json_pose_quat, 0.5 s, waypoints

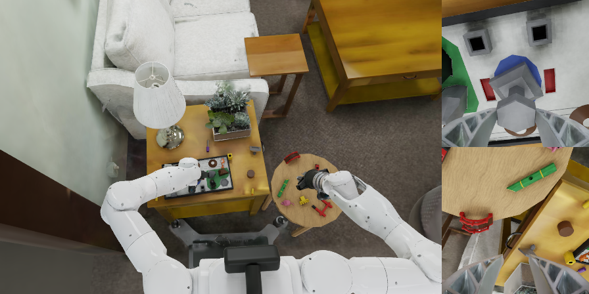R 393 -305 221, 45 21 -87, -42 91 0, 30. L 477 158 68, 27 -3 -96, 9 100 0, 31. Camera 17 59 1433, 40 -2 -92, -7 -100 -1
{"right": {"position": [0.393, -0.305, 0.221], "rotation": [0.252, -0.208, 0.944, 0.054], "gripper": 0.030}, "left": {"position": [0.477, 0.158, 0.068], "rotation": [0.137, 0.042, 0.990, -0.007], "gripper": 0.031}}

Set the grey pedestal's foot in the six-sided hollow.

{"right": {"position": [0.392, -0.305, 0.221], "rotation": [0.249, -0.212, 0.943, 0.057]}, "left": {"position": [0.475, 0.158, 0.074], "rotation": [0.131, 0.046, 0.990, -0.004], "gripper": 0.021}}
